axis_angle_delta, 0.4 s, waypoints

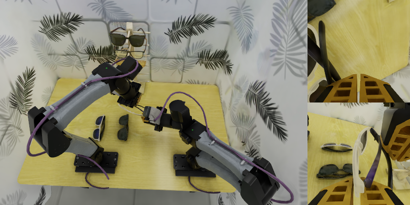R 152 8 179, 30 90 -31, 92 -20 33, 4. L 212 43 207, 18 -27 -95, 88 -38 28, 0. Camera -195 -49 871, 52 2 -86, 4 -100 0

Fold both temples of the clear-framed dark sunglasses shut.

right position: 0.1 -0.1 -0.1; rotation: 0.10 -0.18 -0.98 0.3; gripper: 0.0
left position: -0.4 0.6 -0.3; rotation: 0.82 0.57 -0.06 1.9
